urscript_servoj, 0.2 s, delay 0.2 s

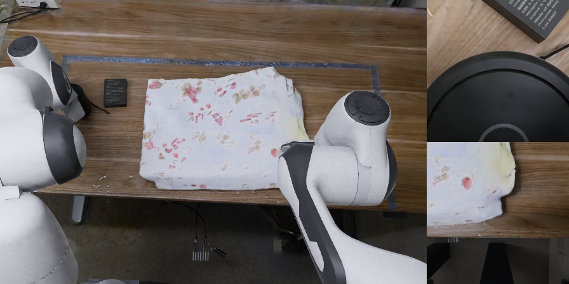R joints 0 -38 0 -160 0 120 45, 320 -251 298, -3 -1 -100, 0 -100 1, 78. L joints 6 31 12 -117 -12 147 118, 564 432 84, 0 0 -100, -73 -68 0, 75. Camera 59 -17 1115, 35 1 -93, 3 -100 1
servoj([0.0007, -0.6703, 0.0068, -2.7930, -0.0060, 2.0948, 0.7915]) # right
rq_move(0) # right
servoj([0.0990, 0.5382, 0.2094, -2.0507, -0.2031, 2.5666, 2.0591]) # left
rq_move(9) # left

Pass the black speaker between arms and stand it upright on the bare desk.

servoj([0.0862, -0.6089, -0.0797, -2.7880, 0.0570, 2.1984, 0.5738]) # right
servoj([0.0780, 0.4447, 0.2328, -2.0627, -0.1675, 2.4887, 2.0305]) # left
rq_move(23) # left
